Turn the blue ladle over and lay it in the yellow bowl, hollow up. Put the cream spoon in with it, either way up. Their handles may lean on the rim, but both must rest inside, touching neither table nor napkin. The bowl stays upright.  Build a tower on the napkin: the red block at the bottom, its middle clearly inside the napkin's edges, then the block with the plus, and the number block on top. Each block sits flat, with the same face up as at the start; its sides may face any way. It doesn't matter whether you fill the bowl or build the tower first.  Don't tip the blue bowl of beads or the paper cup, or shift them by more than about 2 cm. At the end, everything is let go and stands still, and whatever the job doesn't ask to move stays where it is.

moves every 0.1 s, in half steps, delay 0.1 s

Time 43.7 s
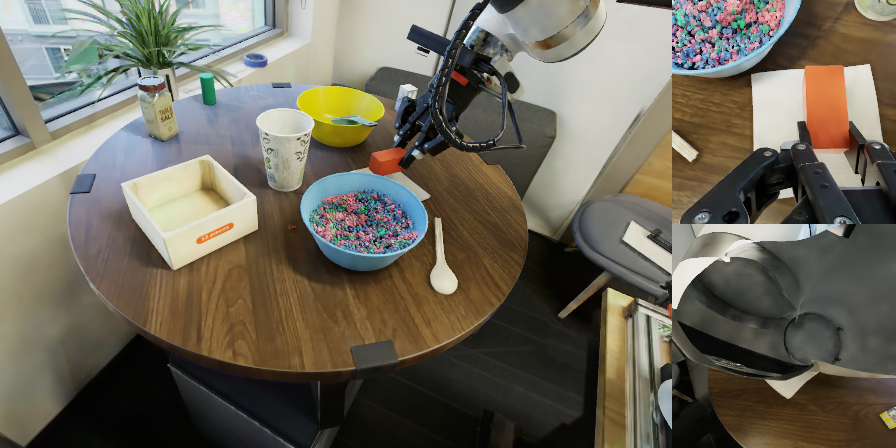C543 R535588383447578467450503586029e639482324

R499524502507506503490
R499524504506504500490
R496522505506504500490
R493520506506504500490
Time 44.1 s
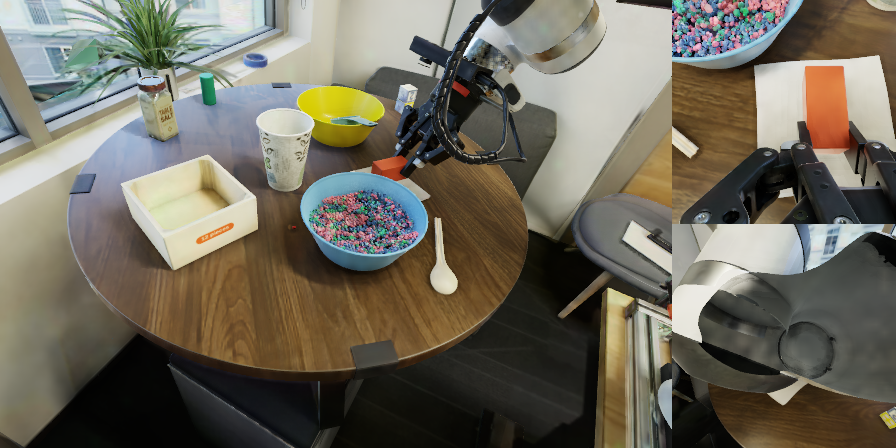C543 R536591382447578467450502586029e638482325

R493522508506506500490
R492524510506506502490
R492520510506504502490
R492516510506504502490
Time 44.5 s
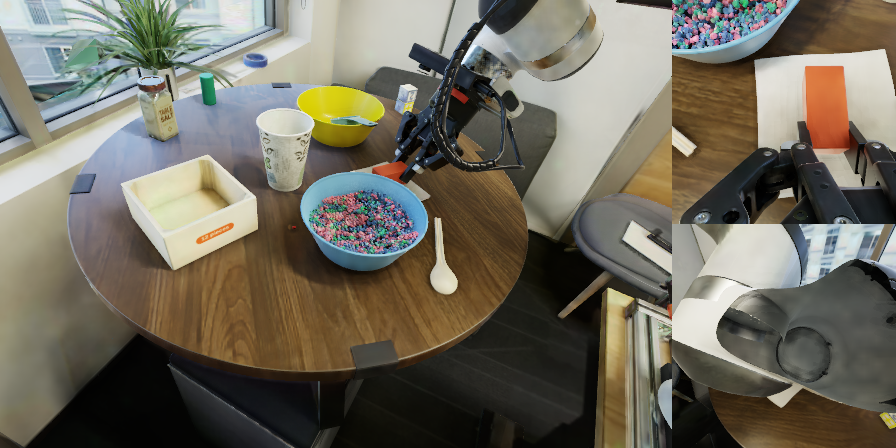C543 R537594382447578468450502587029e638482325

R492510510506504500490
R492506510506504500490
R492504510506504500490
R492502510506504500528
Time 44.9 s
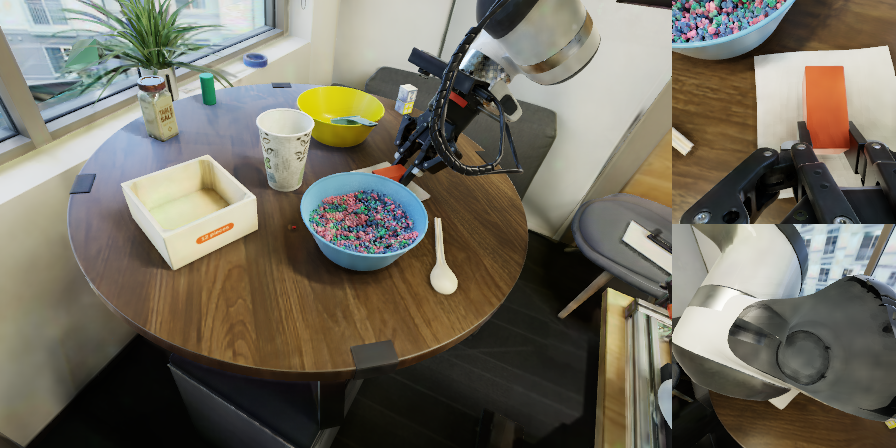C543 R536595382447579468450502587029e638482326

R493502508504504501528
R494502504502504501528
R499502504500502500521
R501502503500502500512
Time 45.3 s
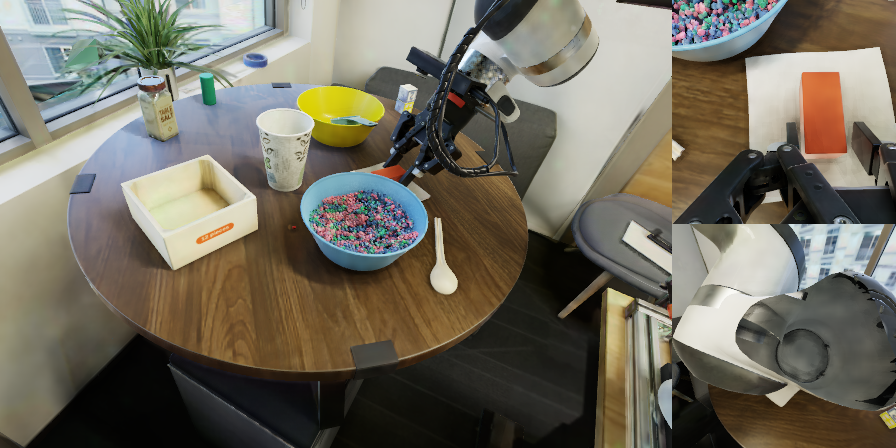C543 R535595383446579471452500587053e637482326

hold
hold
hold
hold
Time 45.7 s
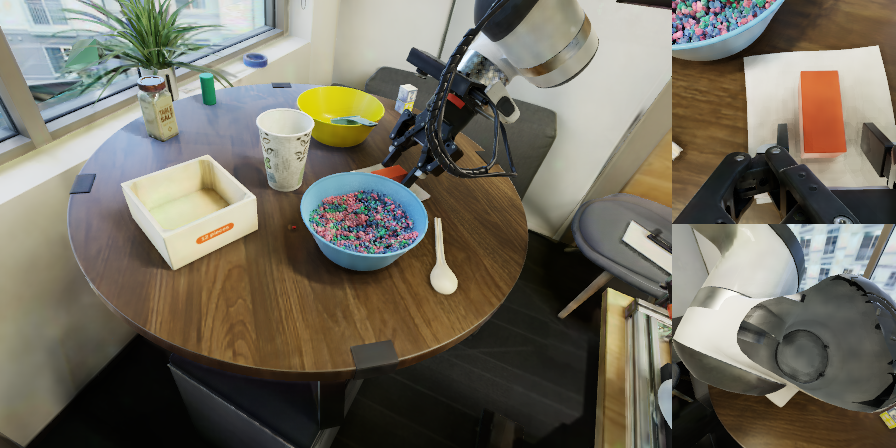C543 R536595384446579471452500588057e638482325

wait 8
R507478503
R517456506
R530428529
R538404547
R539406566500498494500
R536418578502498490500
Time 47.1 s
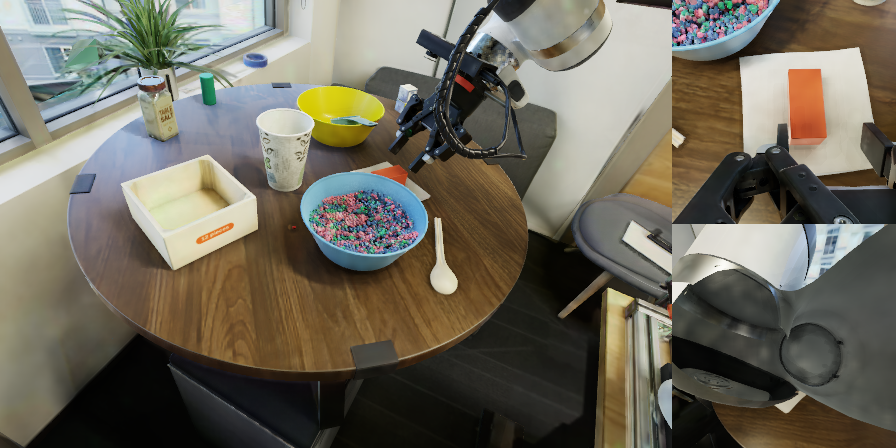C543 R539585389445578472452498588057e640481324

R530436578503498486500
R524452582508496479500
R519462589510496474500
R514472587511496472500
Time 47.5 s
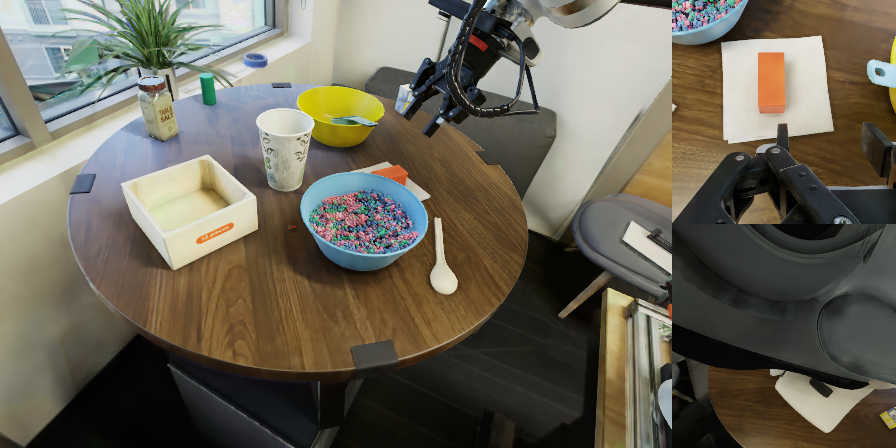C543 R544576402452585477451496587057e641481325

R511478594512498470500
R511482599513498466500
R510484596512498468500
R507484599513498466500
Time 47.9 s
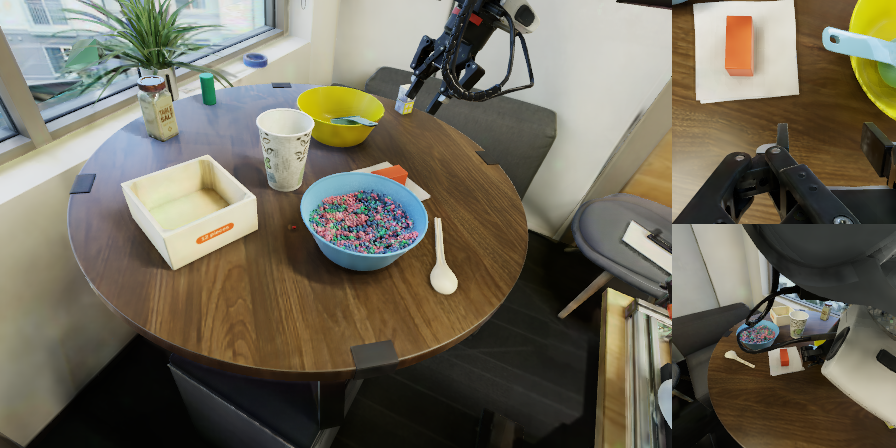C543 R546572414464592483449496586057e638484330

R507486604514498465500
R505490592512498468500
R505492598513498466500
R507494604516498465500
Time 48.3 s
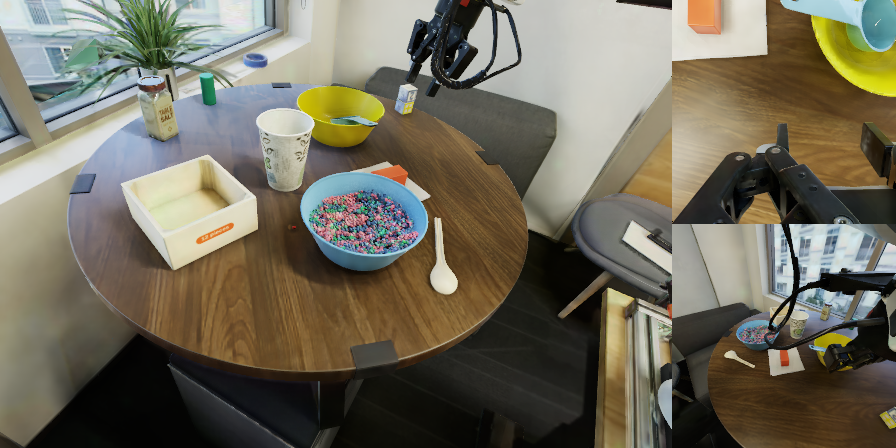C543 R547570424476597489447497585057e634488336

R507494588513500471500
R505496592514500469500
R508496595515500467500
R510498602516500463500
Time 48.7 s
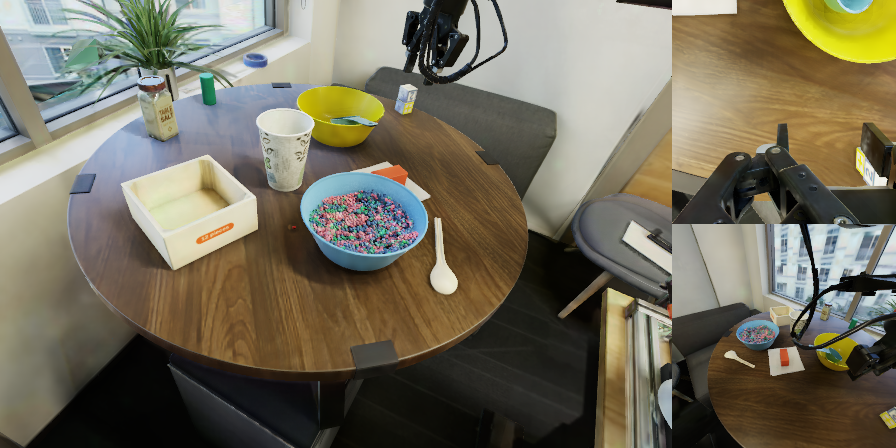C543 R549570437492600498445498583057e627495344

R509502604516502463500
R506508601515502467500
R505512594513502473500
R505512581510502478500
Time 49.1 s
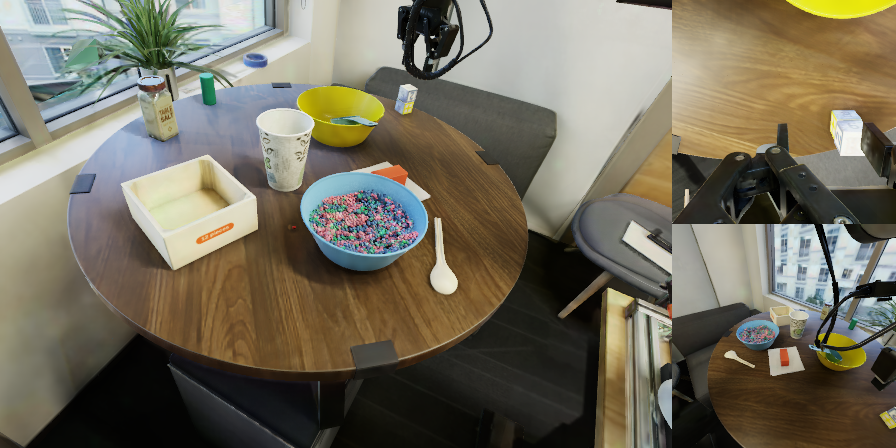C543 R549570447505600504443500582057e621502350

R508514569508504486500
R509514559505504491500
R513512550503504493500
R514510542503504493500
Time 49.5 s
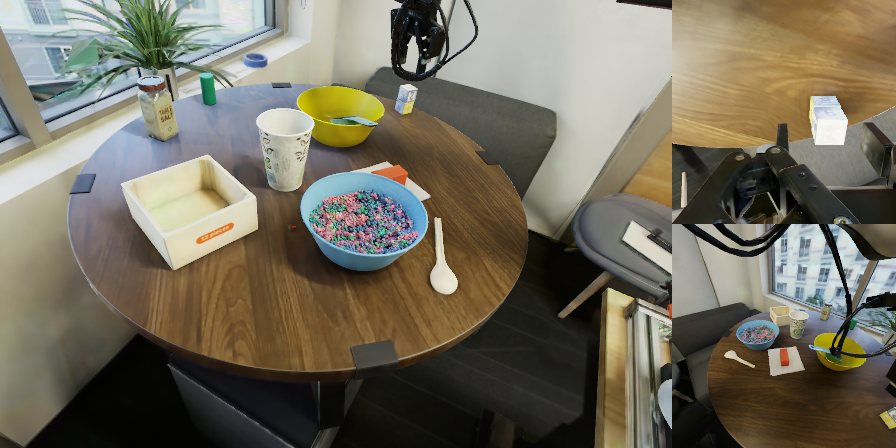C543 R548573454508599506444500583057e616511355

R515508538502502494500
R516508536502502494500
R517508534
R519508535
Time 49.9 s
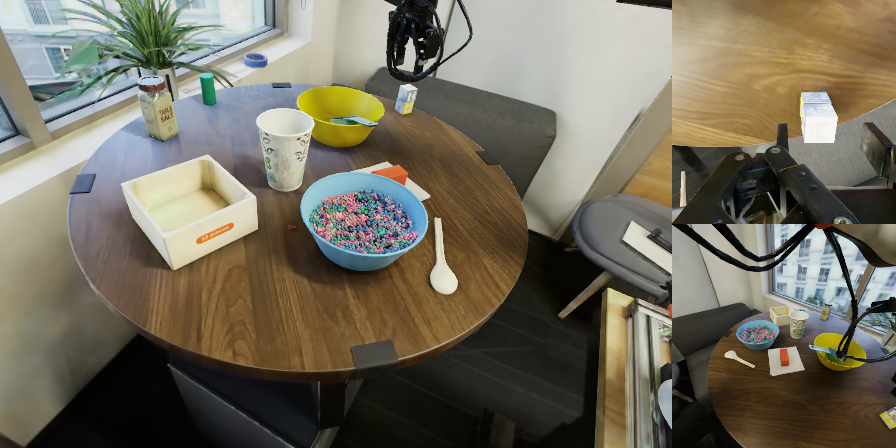C543 R548575457509599507445499583057e615515357

R519506529
R519504524
R520502521
R521500519
